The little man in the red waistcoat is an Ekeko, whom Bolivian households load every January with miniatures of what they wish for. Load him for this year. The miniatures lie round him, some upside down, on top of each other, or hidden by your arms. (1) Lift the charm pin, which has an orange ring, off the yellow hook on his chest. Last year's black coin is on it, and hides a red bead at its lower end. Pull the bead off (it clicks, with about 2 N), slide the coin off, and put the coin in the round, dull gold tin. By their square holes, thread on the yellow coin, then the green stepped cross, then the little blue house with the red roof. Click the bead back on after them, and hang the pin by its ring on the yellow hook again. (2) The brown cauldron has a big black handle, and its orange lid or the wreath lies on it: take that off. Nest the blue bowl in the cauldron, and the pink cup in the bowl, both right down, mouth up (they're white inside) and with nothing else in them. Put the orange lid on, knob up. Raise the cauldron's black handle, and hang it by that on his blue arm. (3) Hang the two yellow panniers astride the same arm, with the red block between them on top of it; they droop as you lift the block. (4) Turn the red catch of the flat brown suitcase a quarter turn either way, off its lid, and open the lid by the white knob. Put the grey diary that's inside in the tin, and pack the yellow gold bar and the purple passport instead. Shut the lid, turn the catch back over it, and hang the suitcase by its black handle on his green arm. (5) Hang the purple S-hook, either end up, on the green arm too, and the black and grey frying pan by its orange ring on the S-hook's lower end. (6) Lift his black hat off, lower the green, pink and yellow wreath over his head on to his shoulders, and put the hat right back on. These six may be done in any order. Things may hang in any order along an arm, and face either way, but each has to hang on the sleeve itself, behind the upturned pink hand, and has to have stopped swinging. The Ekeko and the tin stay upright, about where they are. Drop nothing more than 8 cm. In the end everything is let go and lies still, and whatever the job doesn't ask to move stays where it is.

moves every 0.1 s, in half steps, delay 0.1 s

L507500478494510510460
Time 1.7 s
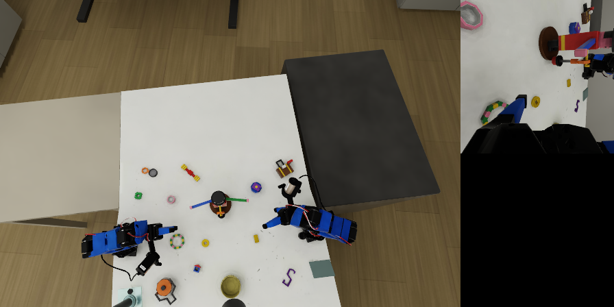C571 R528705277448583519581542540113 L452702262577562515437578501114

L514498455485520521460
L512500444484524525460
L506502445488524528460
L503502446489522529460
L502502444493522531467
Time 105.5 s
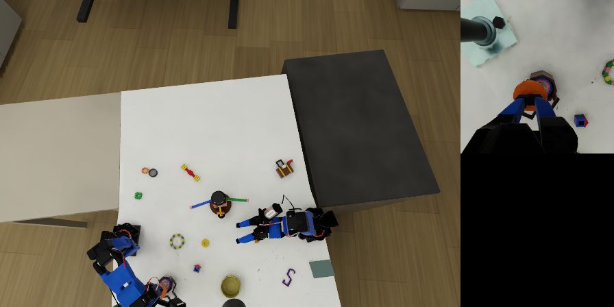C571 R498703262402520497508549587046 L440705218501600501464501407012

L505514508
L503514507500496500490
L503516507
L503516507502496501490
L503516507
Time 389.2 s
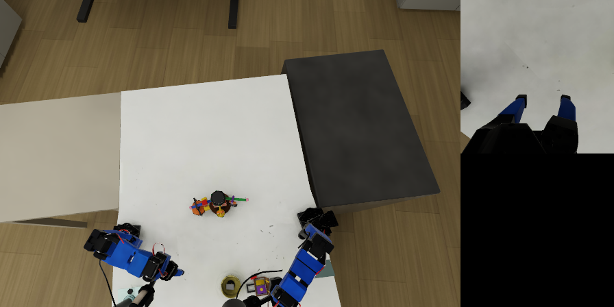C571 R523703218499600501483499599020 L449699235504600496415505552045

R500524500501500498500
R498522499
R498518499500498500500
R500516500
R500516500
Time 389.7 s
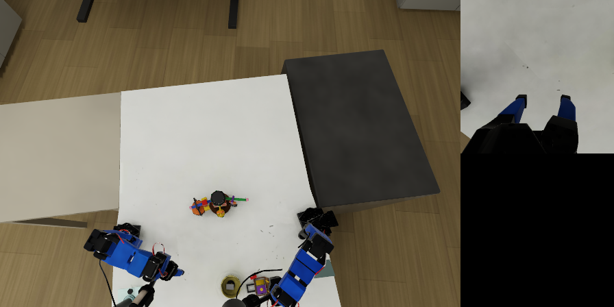C571 R523707218499600501483499599020 L449699235504600496415505552045

R500516500
R500518500
R500514500
R502508501
R500504500
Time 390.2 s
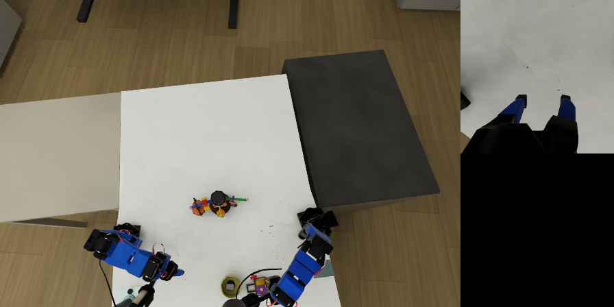C571 R523710218499600501483499599020 L449699235504600496415505552045

hold
hold
R497498493496498502495
R496496491495498504495
R497496493496498502490
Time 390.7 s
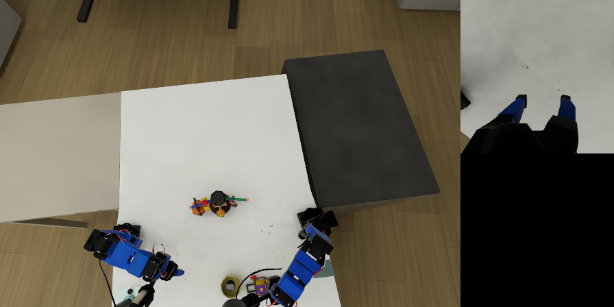C571 R523710217499600501483499599017 L449699235504600496415505552045

R498498496499500502491
R499500497500500500493
R500500500500500500495
R499500502500500500495
R500502500500498500505
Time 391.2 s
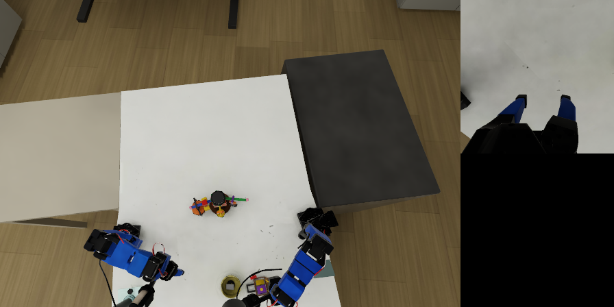C571 R523710217498600500483499598013 L449699235504600496415505552045

R485496502501502498500
R471492505
R466494502
R464500501
R467508501
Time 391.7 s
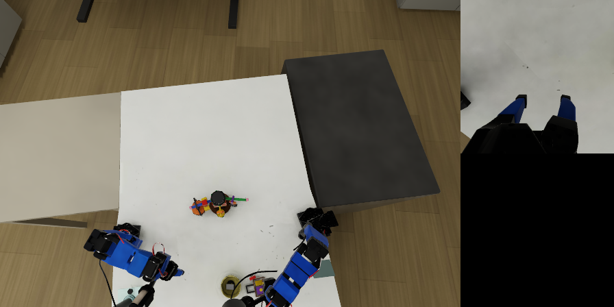C571 R519709216498600500482499598013 L449699235504600496415505552045

R475514503
R480512502
R489508503
R491504504
R489508503
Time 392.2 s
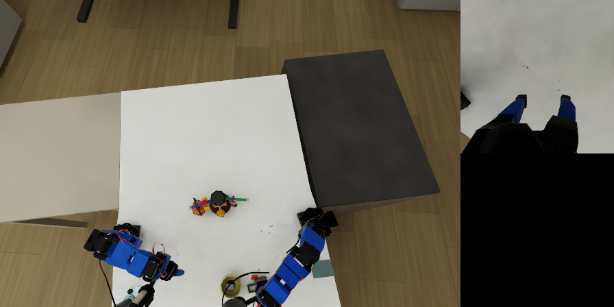C571 R514712215499600501482499598013 L449699235504600496415505552045

R486510500499504502500
R487510502
R487508502
R489502503
R492500505
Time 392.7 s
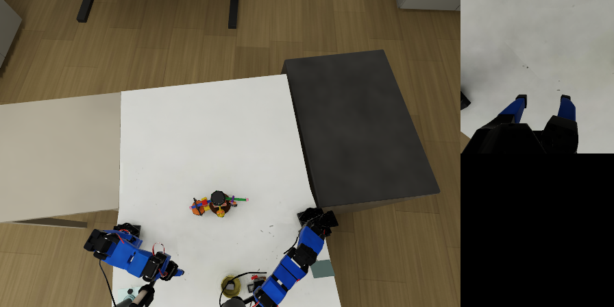C571 R513714215499600501483499598013 L449699235504600496415505552045

R494500506
R492500505
R495500504
R494498506
R498500503
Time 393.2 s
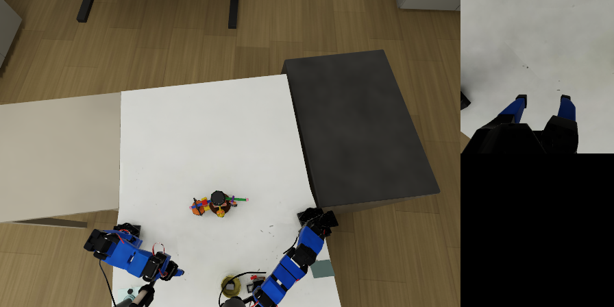C571 R512714215499600501483499599013 L449699235504600496415505552045

hold
hold
hold
R500500500500500500514
R500500500500500500510
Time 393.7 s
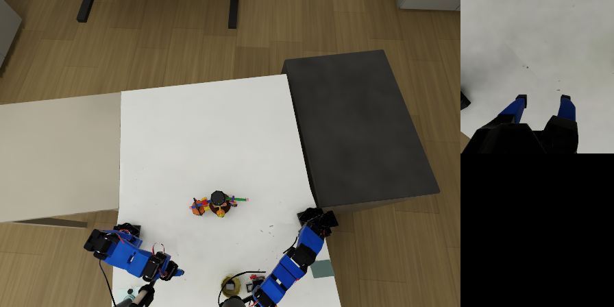C571 R512714216499600501483499599016 L449699235504600496415505552045

R500500500500500500506
hold
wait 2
R501482503
R503466507
R496464514498492503500
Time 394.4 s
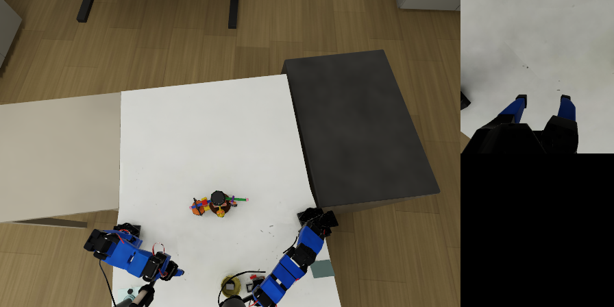C571 R513712217500600502483498599022 L449699235504600496415505552045

R492466521496484507500
R495484523499486502500
R498500518504488498500
R498502515505490496500
R498502515502490497500
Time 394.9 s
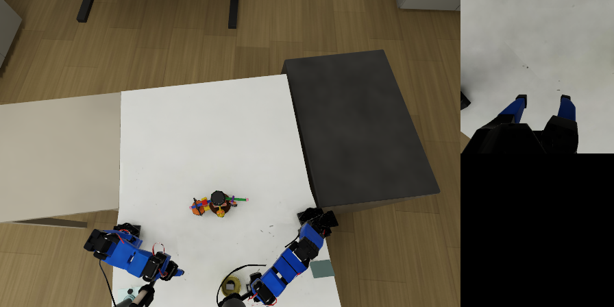C571 R510707220497600500471500596022 L449699235504600496415505552045

R498502515502490497500
R498502515502490497500
R497500508501494498500
hold
hold
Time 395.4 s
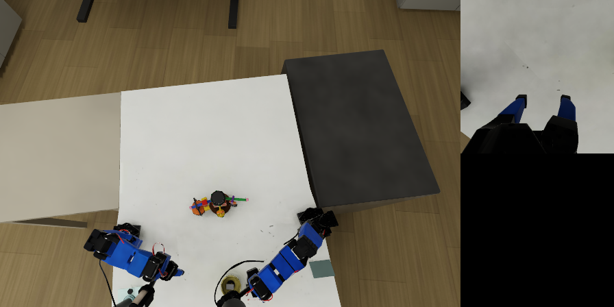C571 R510708223499600501465499594022 L449699235504600496415505552045

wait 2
R501512498500504500495
R500524500500506500495
R500524500500506500500
R500518500500506500500
R498514499
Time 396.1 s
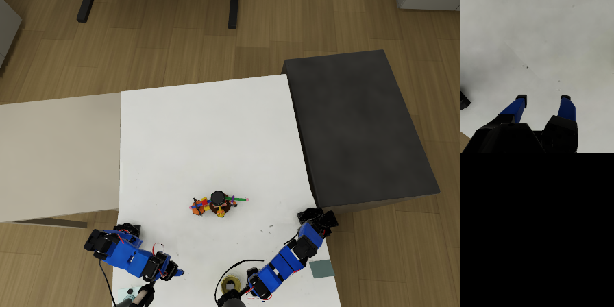C571 R510711223499600501466499594018 L449699235504600496415505552045

R499514497
R501518498
R502518501
R502514501
R501510498
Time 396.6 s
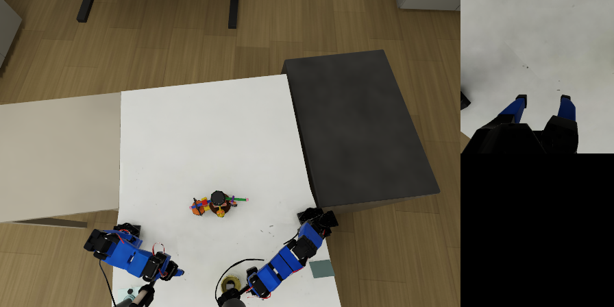C571 R510714223498600501466499594018 L449699235504600496415505552045

R499504497
hold
hold
R501500494500502500492
R502496489499498502492
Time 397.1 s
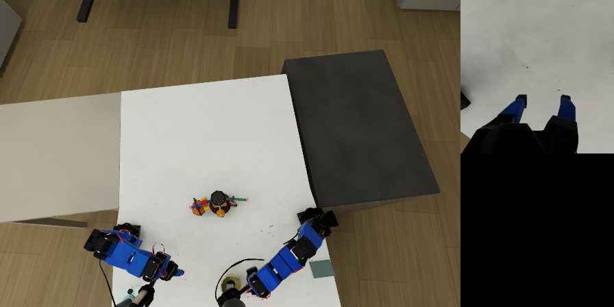C571 R510715223499600501467499594017 L449699235504600496415505552045

R503498492500498500489
R500498496500500500491
R502498497500500500493
R502500497500500500495
R502500497500500500495
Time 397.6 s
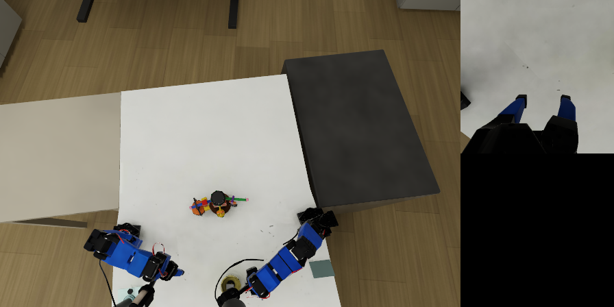C571 R510715223499600501467499594007 L449699235504600496415505552045

hold
R502498497
hold
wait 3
R502508501
R505514503501498498493
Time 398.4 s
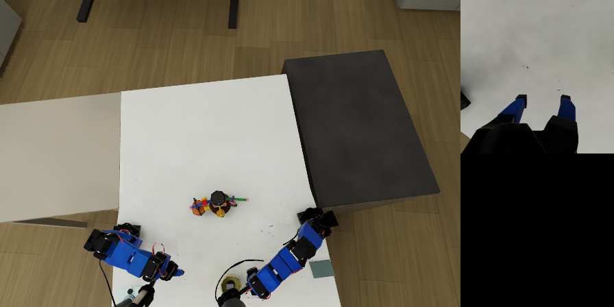C571 R510715222499600501467499594007 L449699235504600496415505552045

R503510502501492498493
R502506501500486500493
R502506501500472500493
R502508504500464500493
R503508507500464500493
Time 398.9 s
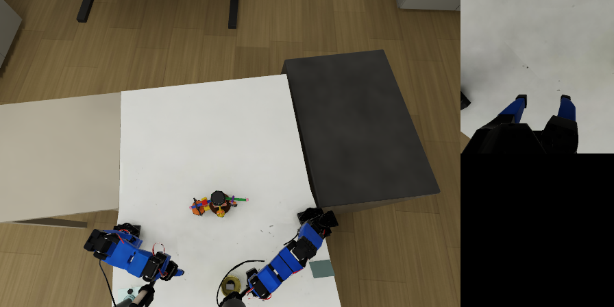C571 R510715221498600500452499588007 L449699235504600496415505552045

R503506507501464498493
R501506506501464498493
R503506507501464498493
R503508507501464498493
R505508508501464498493
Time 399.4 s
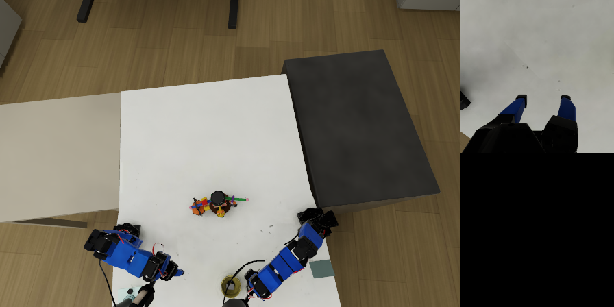C571 R511715221497600500425498567007 L449699235504600496415505552045

R503506507501464498493
R503506507501464498493
R500508512501464498493
R498506515501464498493
R499508513502464497493
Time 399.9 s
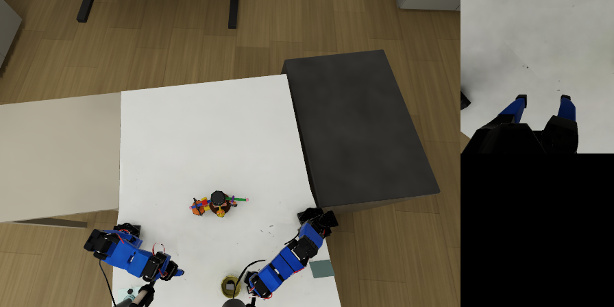C571 R512715221496600499407497537007 L449699235504600496415505552045

R501508510502464497493
R501508510502464497493
R500508512501466498493
R500506512501466498493
R502508513502464497493
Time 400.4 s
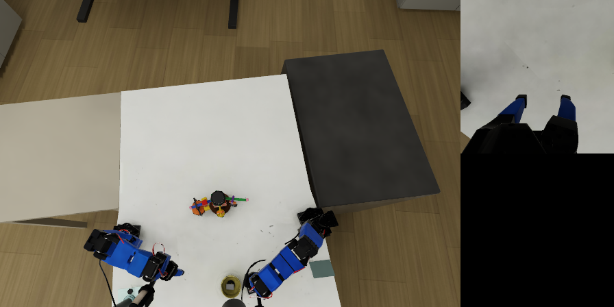C571 R513715222496600498400496507007 L449699235504600496415505552045

R500506512502466497493
R500508512502466497493
R501508510502480497493
R502506508
R500506507
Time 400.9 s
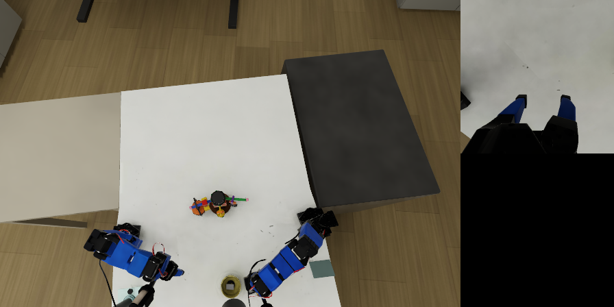C571 R514715222496600498402496482007 L449699235504600496415505552045

R499508509
R502508508
R502508508
R500508507
R501506506
R501506506
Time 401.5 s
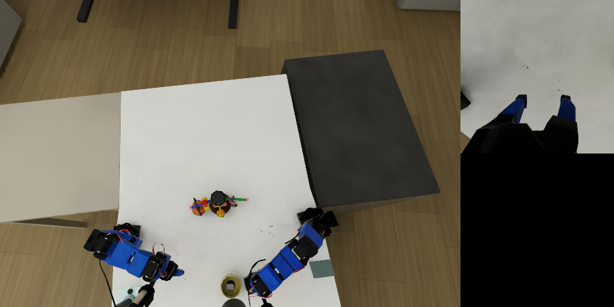C571 R514715222496600498402496480007 L449699235504600496415505552045

R501504506
R502504501
hold
hold
R502502501500500500514
R500502500500500500510
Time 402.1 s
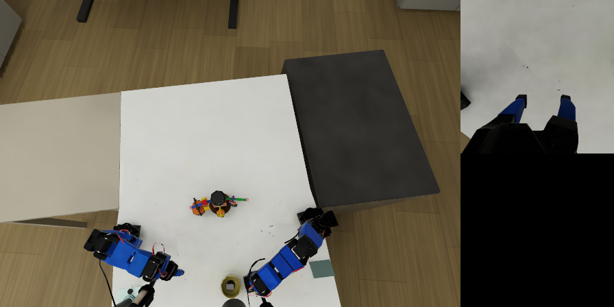C571 R514715223496600498402496482008 L449699235504600496415505552045

R502500501501500498507
R496488495
R494488494496500507500
R498492496
R495486497
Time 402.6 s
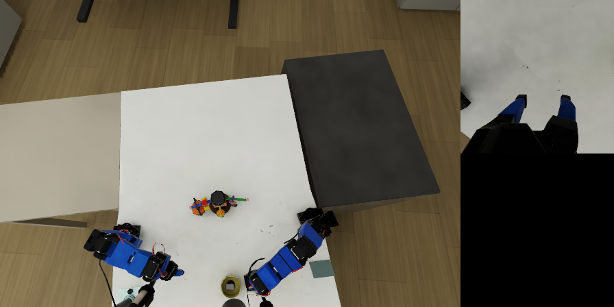C571 R514717224499600501402499482016 L449699235504600496415505552045

R492476497
R497458493
R504444490498502503500
R499462490498516503500
R495484490498532503500
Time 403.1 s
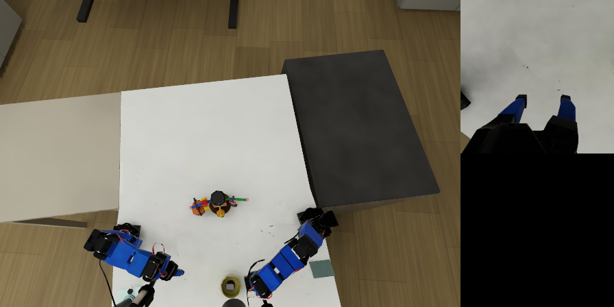C571 R514709224500600501401500484016 L449699235504600496415505552045

R493494489498536503500
R494498491499536502500
R493498493498536503500
R490498496496536502500
R492498497496536502500
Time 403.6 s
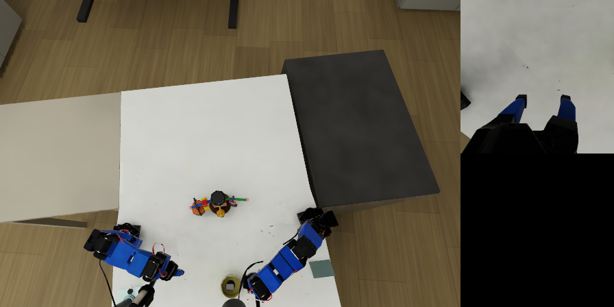C571 R512707222497600500401497516016 L449699235504600496415505552045

R496500500497538501500
R497500501496538502500
R497498501496538502500
R497498501496538502500
R494500501496538502500
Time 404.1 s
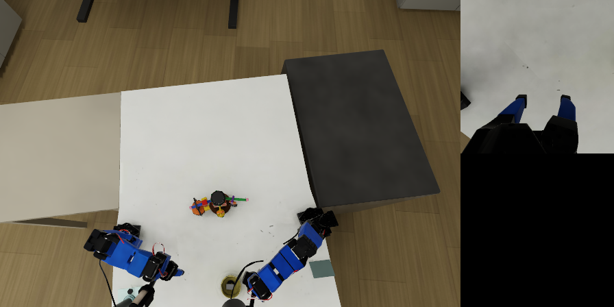C571 R511707222496600499412497547016 L449699235504600496415505552045

R497498501496538502500
R497498501496538502500
R496498500496538502500
R497500501496538502500
R497498501496540502500
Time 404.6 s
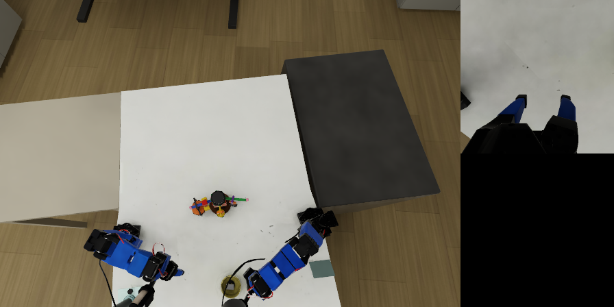C571 R510707223495600498435498576016 L449699235504600496415505552045

R497498501496538502500
R497500501496538502500
R497498501494538501500
R495500497493536503500
R494500494493536503500
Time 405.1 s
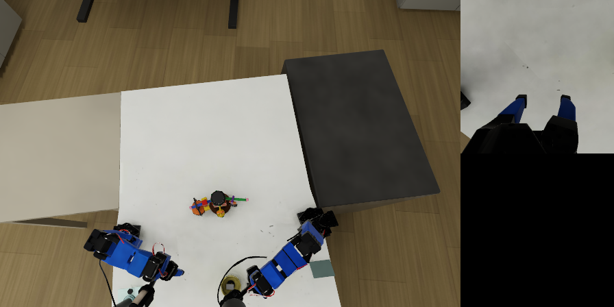C571 R509707223493600497464501593016 L449699235504600496415505552045

R495506485497526501500
R491510476497514501500
R493512477497510501500
R497508479497508501500
R497504482497506501500
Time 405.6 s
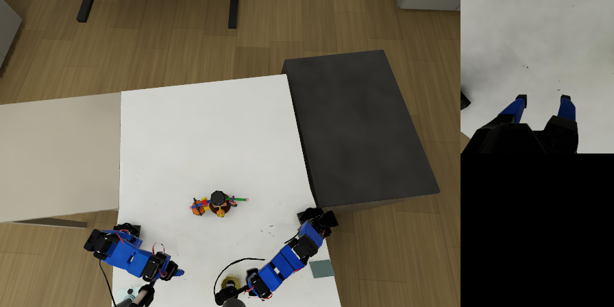C571 R507710221493600496479502598016 L449699235504600496415505552045

R499504483
R499506483497504501500
R499506483498506499500
R498504485498506499500
R499502490
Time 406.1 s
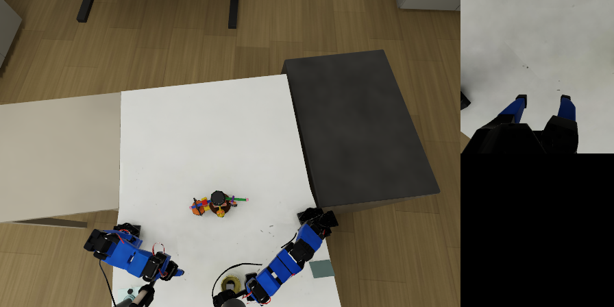C571 R506711218493600496483503599016 L449699235504600496415505552045

R501498494
R503498495
R503500495
R503500495
R503498495
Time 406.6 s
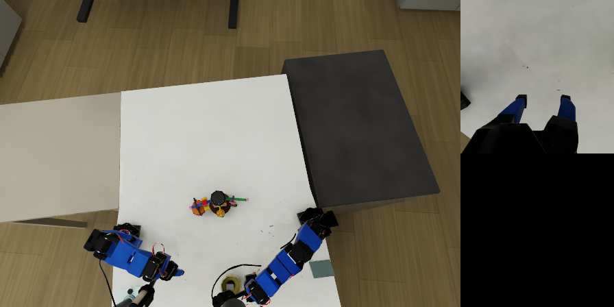C571 R506711218493600496484503599016 L449699235504600496415505552045

hold
hold
hold
R500500500500500500524
R500500500500500500524
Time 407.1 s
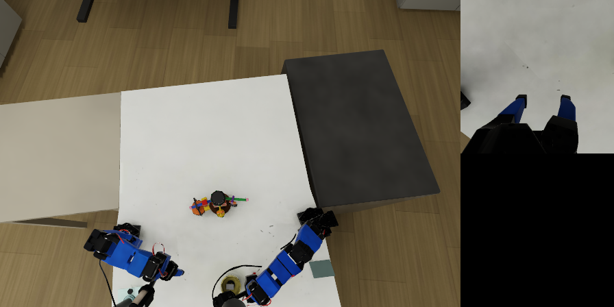C571 R506711217493600496484503599020 L449699235504600496415505552045

R500500500500500500516
hold
hold
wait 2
R502504501497508501500
R504508505497518501500
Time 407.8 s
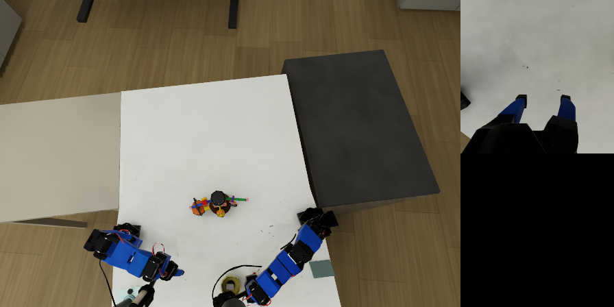C571 R506711217492600495487504599040 L449699235504600496415505552045

R506518506501512498500
R505524503
R503522502
R502516504
R501514503501500498500
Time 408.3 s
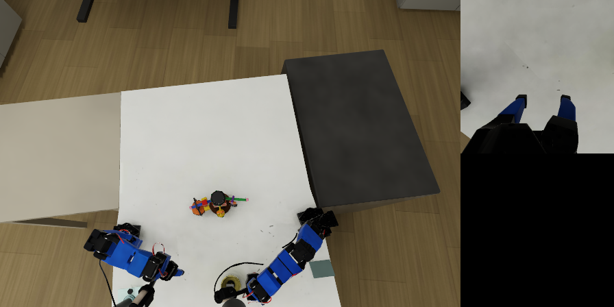C571 R507715218492600495492504600040 L449699235504600496415505552045

R502516501
R500516500
R502518501
R502512501
R502506501
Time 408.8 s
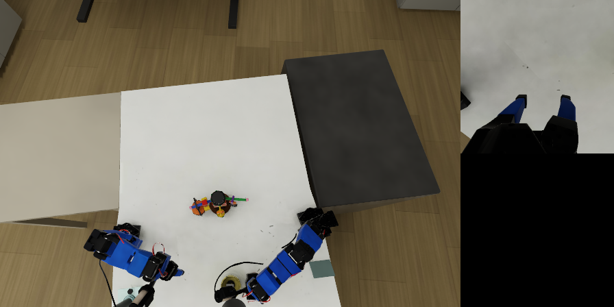C571 R506718218492600495492505600040 L449699235504600496415505552045

R502504501
hold
hold
R500502500500500500460
R502502501500500500460
R501502503500500500473
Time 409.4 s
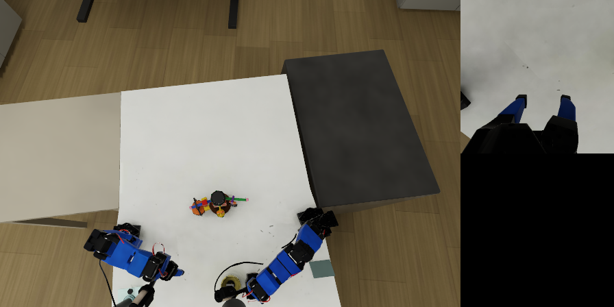C571 R506718218492600495492505600025 L449699235504600496415505552045

R501502503501500498477
R499502502501502498477
R502502501501500498477
R502504501
hold
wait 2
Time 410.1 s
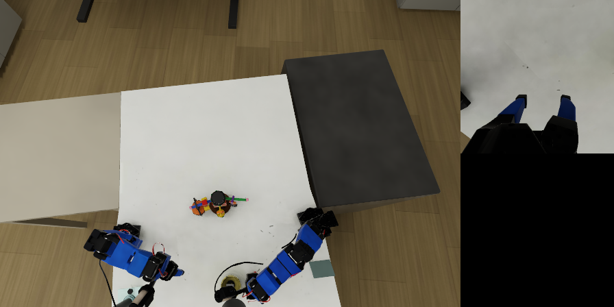C571 R506718218492600495492505600023 L449699235504600496415505552045

hold
R498472499499500502490
R497446498
R497444498
R493450493493500507490
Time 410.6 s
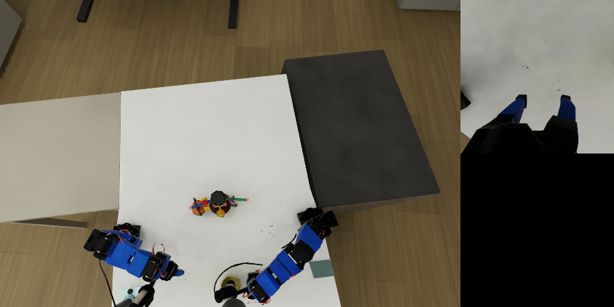C571 R508714219496600498492502600023 L449699235504600496415505552045

R496470495494500506490
R495482497495500504490
R497488498
R497490498
R497490498
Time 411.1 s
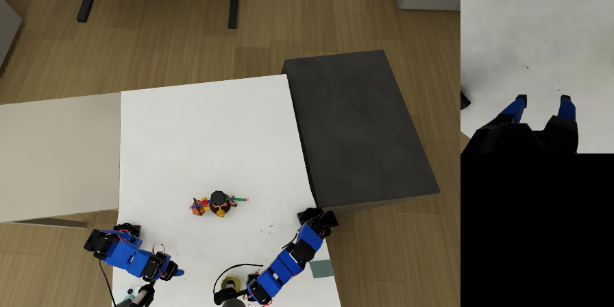C571 R507711219495600497492502600023 L449699235504600496415505552045

R497490498
R497492498
R498494499
R498496499
hold
hold
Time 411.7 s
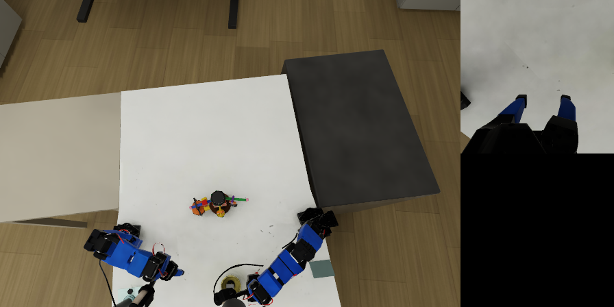C571 R507710218493600496492503600023 L449699235504600496415505552045

hold
R499486528496502507490
R500474554493504512490
R500476561495504511490
R498480560496504514490
R494474562493504519490
R495476561496506518490
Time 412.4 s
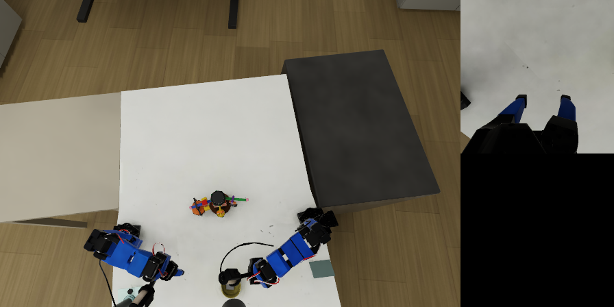C571 R506701232478597488495511599023 L449699235504600496415505552045

R495480561496506521490
R492482566498508527490
R494490548500508519490
R495490549502506520490
R496484563505508529490
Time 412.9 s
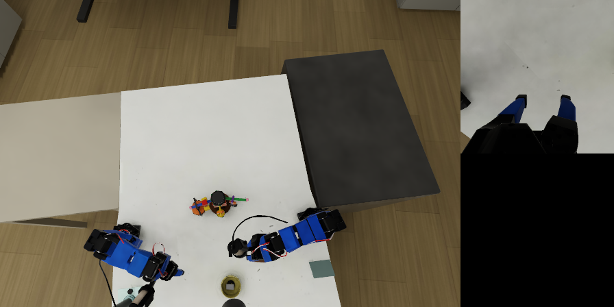C571 R504696245460591488499512599023 L449699235504600496415505552045

R499490544503508521490
R505492541506506518490
R506484558511508528490
R509482565514512530490
R514488561516512527490
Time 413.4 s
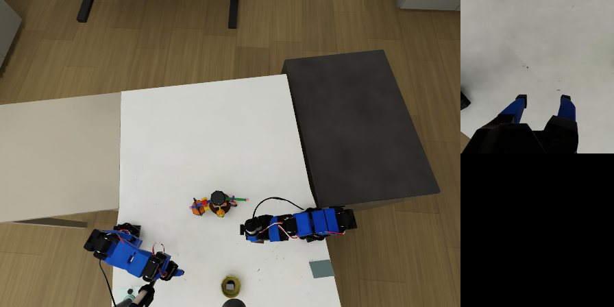C571 R505690260439579497504507600023 L449699235504600496415505552045

R512492557519514526490
R510496556520514524490
R505500534513508513490
R504504528513506510490
R505502534517508515490
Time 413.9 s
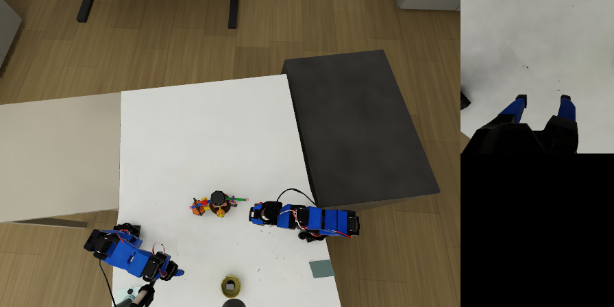C571 R508688273424563516515493599023 L449699235504600496415505552045

R506504532514510511490
R502502520509506508490
R501502517508504505490
R502502520510504506490
R503502518510506506490
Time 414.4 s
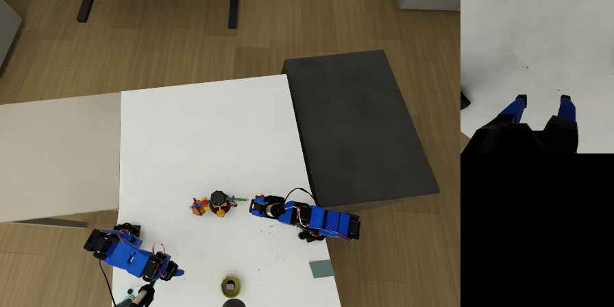C571 R509688278421556525521487597023 L449699235504600496415505552045

R501502517510504506490
R501500517508504505490
R503500518510506504490
R502500515510504504490
R500500507505502503490
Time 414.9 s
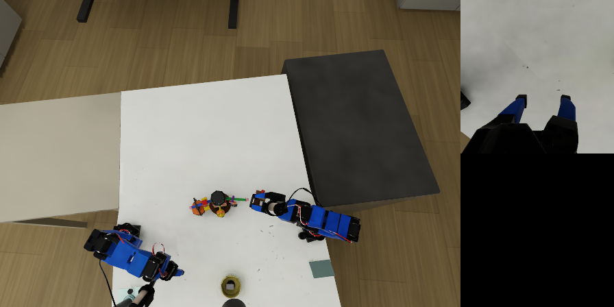C571 R510688282420551532526481595023 L449699235504600496415505552045

hold
hold
hold
R488498500502496501490
R476496497503492502490
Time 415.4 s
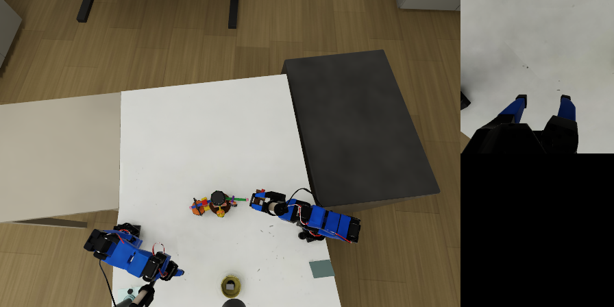C571 R509688282419549533526480594023 L449699235504600496415505552045

R479502496501494498490
R479496499
R485498498500496500490
R489498498
R493506496497500505490
